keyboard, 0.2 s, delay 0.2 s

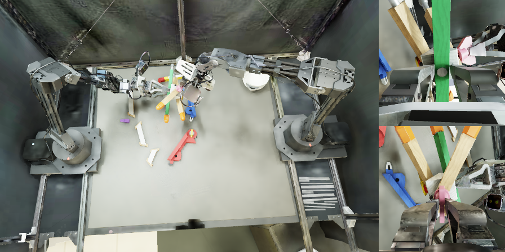R -33 813 460, -50 86 4, -82 -50 27, 7. L -95 870 468, 99 -4 -11, -6 -99 -15, 20. Camera 1022, -1 94 34, 100 1 0

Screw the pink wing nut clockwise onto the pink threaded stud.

R> k11 e18 j1 x7 L> x20
